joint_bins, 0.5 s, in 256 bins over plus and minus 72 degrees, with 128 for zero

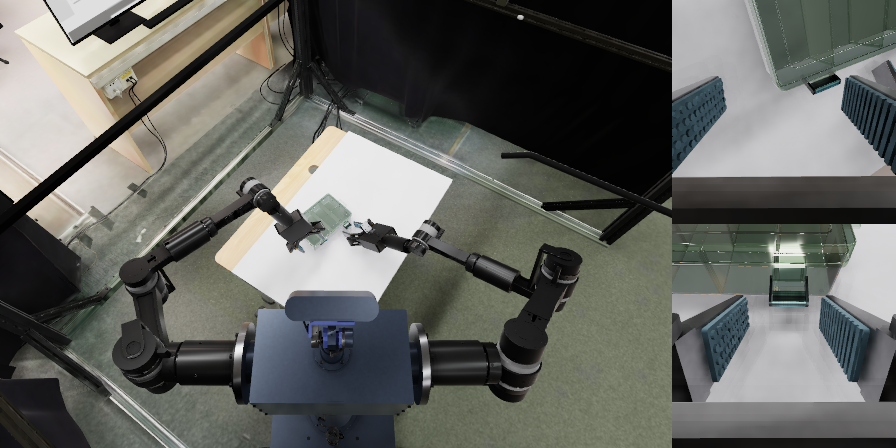R joints -27 51 -86 58 21 13, 564 -66 26, 55 54 -64, 71 -71 1, 49. L joints 7 67 -70 86 -67 106, 486 74 64, 10 -32 -94, 46 -82 34, 77. Camera -182 -7 1366, 50 0 -87, 0 -100 0

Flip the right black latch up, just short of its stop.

119 127 130 99 108 151 71 128 128 128 128 128 128 235
